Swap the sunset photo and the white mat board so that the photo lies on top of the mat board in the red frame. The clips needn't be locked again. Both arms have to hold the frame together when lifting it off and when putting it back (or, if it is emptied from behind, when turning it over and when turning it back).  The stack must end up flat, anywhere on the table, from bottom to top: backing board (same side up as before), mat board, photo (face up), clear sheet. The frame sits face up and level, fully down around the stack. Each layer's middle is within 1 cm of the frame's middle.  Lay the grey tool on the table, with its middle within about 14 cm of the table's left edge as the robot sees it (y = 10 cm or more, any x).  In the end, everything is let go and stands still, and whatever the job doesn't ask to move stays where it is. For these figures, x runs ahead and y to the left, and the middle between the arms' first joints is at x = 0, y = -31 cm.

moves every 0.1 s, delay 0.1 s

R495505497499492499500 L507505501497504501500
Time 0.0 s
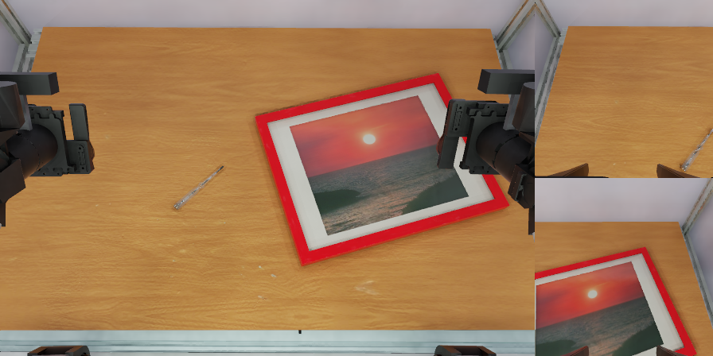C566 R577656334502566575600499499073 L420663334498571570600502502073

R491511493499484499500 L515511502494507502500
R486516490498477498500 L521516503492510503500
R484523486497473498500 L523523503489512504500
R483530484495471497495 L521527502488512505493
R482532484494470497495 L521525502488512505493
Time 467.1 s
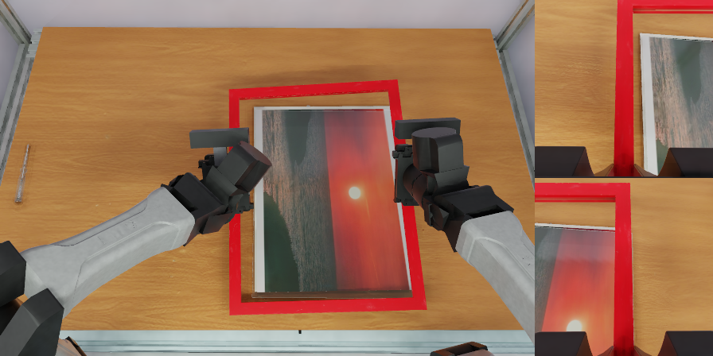C566 R564691332505575566600492502018 L486697329504578563600493502018

R508506492501500504490 L509503502502500504490
R507505492501500504490 L509502504502501504490
R505504492501500504490 L507501504502501504490
R503504494501501503490 L503498503503501504490
R501504495500501503490 L499495502503501503490
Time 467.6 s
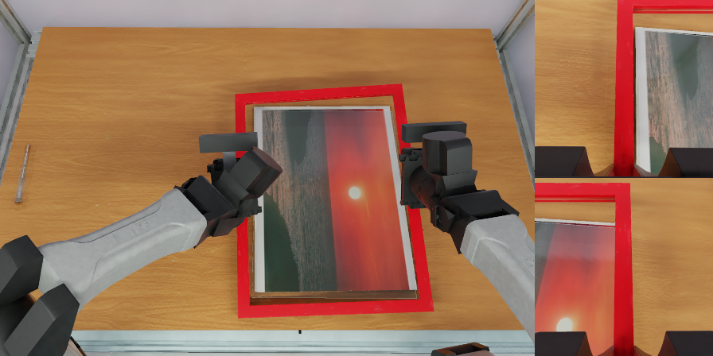C566 R567693332504576565600492503018 L489699328504578562600493503018

R500504495500501503490 L498494502503501503490
R500504495500501503490 L498495502503501503490
R500504495500501503490 L498495502503501503490
R500504495500501503490 L498495502503501504490
R500504495500501503490 L498495502503501503490
R500504495500501503490 L498495502503501503490
R500504494500501503490 L498495501502501503490
R500503494 L499495501502502503490
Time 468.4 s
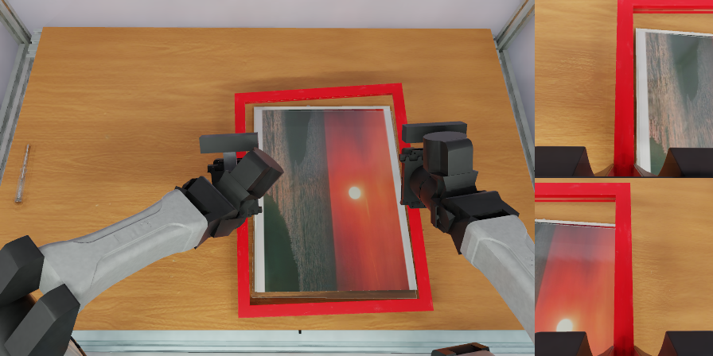C566 R567693332503575566600493503018 L488699329503578563600494503018

R500501495 L499496501
R500500497 L499496502
L499496502
L499496502
L499496502
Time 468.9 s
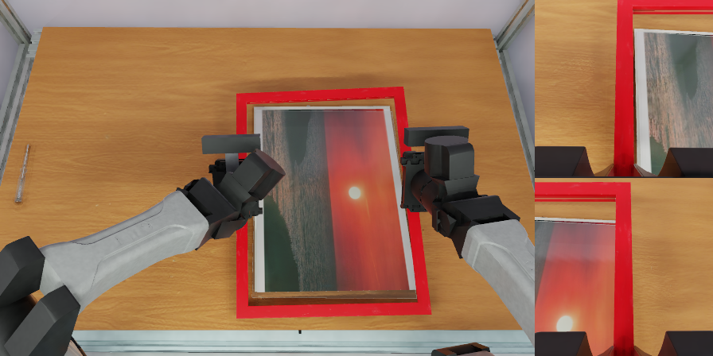C566 R567694330503575566600494502018 L489699328503577564600495502018

L499497502
L500498502
hold
hold
hold
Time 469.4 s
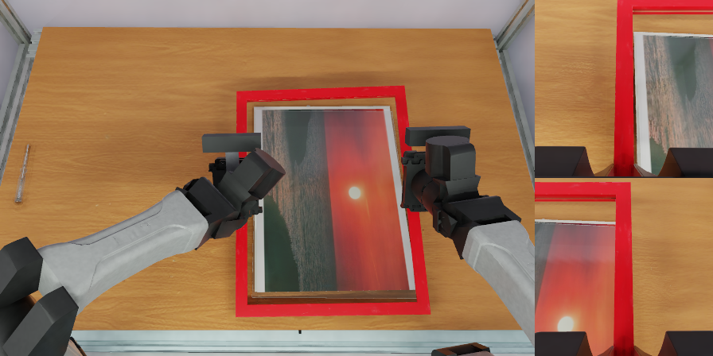C566 R567694331503575566600495501018 L488698329503576564600496501018

hold
R501510497498499499490 L498512497498500501490
R501518495496499499490 L496522495497499503490
R501519495496499499490 L495524494497499503490
R501522494496499498490 L495530493496499503490
R501525495495499498490 L494534493495499503490
R501522496495499498490 L494532493495499503490
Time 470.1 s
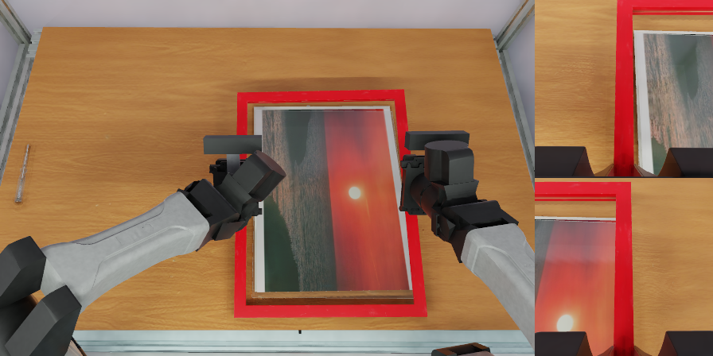C566 R567696330502575566600497500018 L488700329502576565600497500018

R501521496495499498490 L495531493495499502490
R501519497497498498490 L495530493496499502490
R501517498497498498490 L496526494497499501490
R501515498498498498490 L496522494497499500490
R500507501499498498490 L499513496498499499490
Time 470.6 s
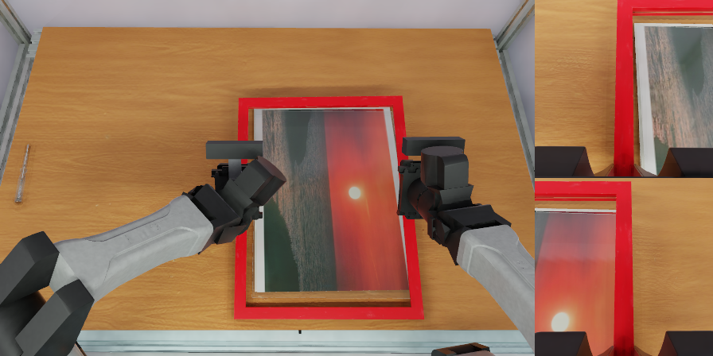C566 R567700329503576565600497500018 L488703329502576565600498500018

R500501503501499498490 L501506498499499498490
R500501503 L501506498499499498490
R500501503 L501506498499499498490
R500501503 L501506498
R500501503 L501506498499499498490
R500501503 L501506498
R500501503 L501506498
R500502501 L501507497498499498490
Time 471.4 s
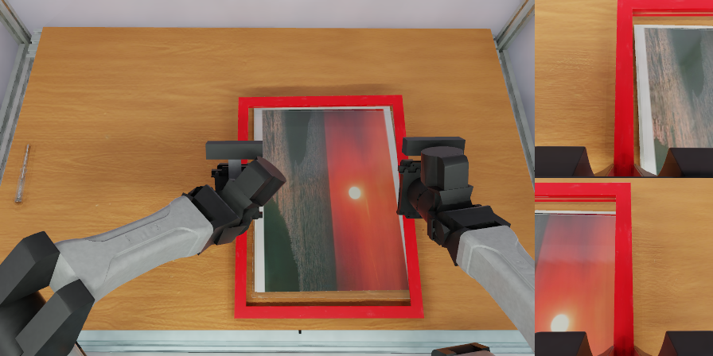C566 R567700330503575566600497500018 L488703329502576565600497500018

R499503501 L500507496498499498490
R499503500 L500506496
R500502500 L500505496
L500504497
L500503497
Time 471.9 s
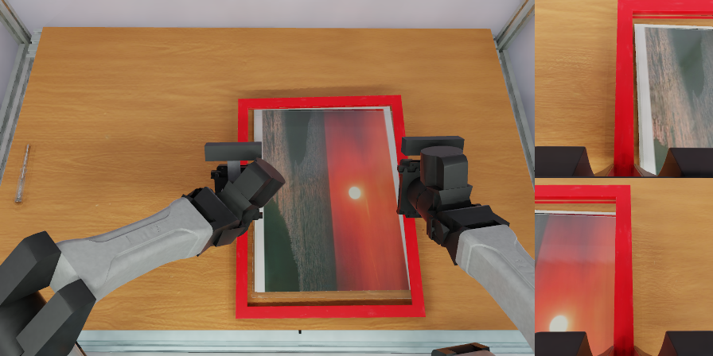C566 R568701330503575566600496501018 L489704329503575566600496501018

L500503498
L500502499
hold
hold
R502500506 L504504504
R503500512 L508506510
